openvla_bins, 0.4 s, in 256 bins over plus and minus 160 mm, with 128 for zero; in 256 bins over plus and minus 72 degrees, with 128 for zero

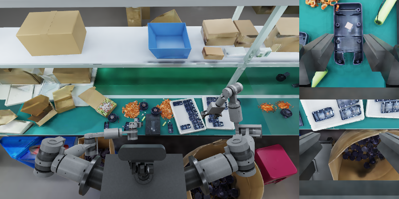R 449 140 1266, -1 52 85, 100 2 0, 74. L -118 225 1545, 1 9 100, 100 0 -1, 42. Camera 1439, -1 -54 -84

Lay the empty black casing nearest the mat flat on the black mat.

128 128 128 128 128 128 255 151 97 87 128 136 140 127
